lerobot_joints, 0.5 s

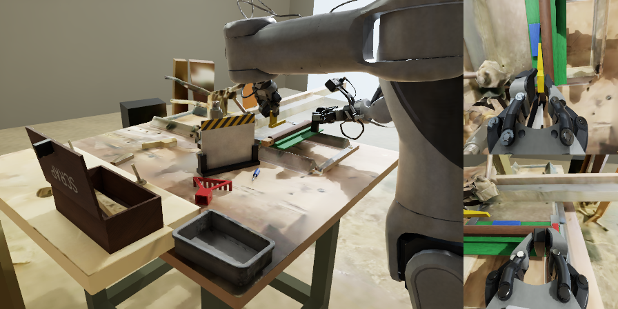R joints -151 36 105 -128 42 38 -67, 438 -266 107, 96 6 -26, 6 -100 0, 20. L joints -2 -81 -6 -61 9 -41 -58, 489 -86 146, -1 -50 -87, -100 2 0, 10. Camera -155 789 427, 64 -67 -37, -73 -69 0
{"right_j1.pos": -151.3, "right_j2.pos": 36.4, "right_j3.pos": 105.0, "right_j4.pos": -127.7, "right_j5.pos": 42.5, "right_j6.pos": 38.2, "right_j7.pos": -67.2, "right_grip.pos": 16, "left_j1.pos": -1.8, "left_j2.pos": -81.2, "left_j3.pos": -5.7, "left_j4.pos": -60.6, "left_j5.pos": 9.3, "left_j6.pos": -40.9, "left_j7.pos": -57.9, "left_grip.pos": 9}

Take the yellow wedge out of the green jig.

{"right_j1.pos": -151.7, "right_j2.pos": 36.3, "right_j3.pos": 105.1, "right_j4.pos": -127.7, "right_j5.pos": 42.7, "right_j6.pos": 38.3, "right_j7.pos": -67.7, "right_grip.pos": 45, "left_j1.pos": -0.2, "left_j2.pos": -70.8, "left_j3.pos": -5.5, "left_j4.pos": -82.3, "left_j5.pos": 8.9, "left_j6.pos": -29.7, "left_j7.pos": -59.2, "left_grip.pos": 0}
